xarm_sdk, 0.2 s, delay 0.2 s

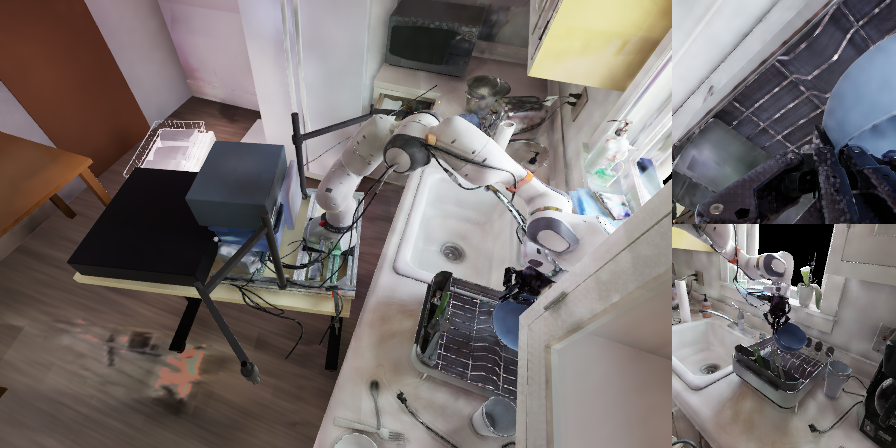R 536 -309 176, -32 -10 -94, 53 -85 -9, 6. Camera 93 -809 1097, -8 61 -79, 99 13 0
arm.set_servo_cartesian([535.5, -308.7, 175.8, -174.8, 19.1, 33.6])
arm.set_gripper_position(55)

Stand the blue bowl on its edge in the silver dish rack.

arm.set_servo_cartesian([552.2, -310.1, 179.7, -175.6, 3.9, 14.7])
arm.set_gripper_position(0)
